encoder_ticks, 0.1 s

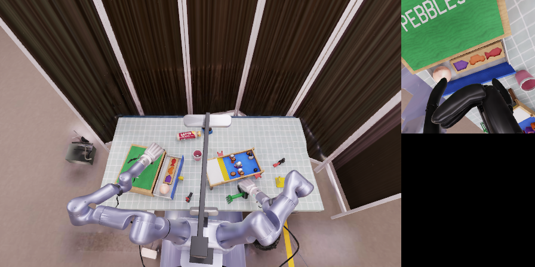R joints 46 -73 -17 -110 -51 54 -27, 253 -233 22, -43 42 -80, 87 42 -25, 19, tips -27 95 106, -48 111 132, -43 80 79, -55 82 65, -70 76 55. L joints -13 -56 -56 -119 1 17 117, 396 281 210, -9 -15 -98, 83 -55 0, 70, tips 32 81 127, 50 136 140, 44 69 83, 55 73 67, 70 70 57. Camera -106 -2 1348, 51 3 -86, 4 -100 -1
2573,1221,1857,795,1462,2658,1740,19,-27,95,106,-48,111,132,-43,80,79,-55,82,65,-70,76,55,1900,1412,1414,697,2059,2244,3380,70,32,81,127,50,136,140,44,69,83,55,73,67,70,70,57

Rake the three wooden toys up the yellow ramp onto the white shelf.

2584,1256,1856,756,1466,2655,1735,0,-27,95,106,-48,111,132,-43,80,79,-55,82,65,-70,77,55,1900,1412,1414,697,2059,2244,3380,73,32,81,126,50,136,140,44,69,83,55,73,67,70,70,57
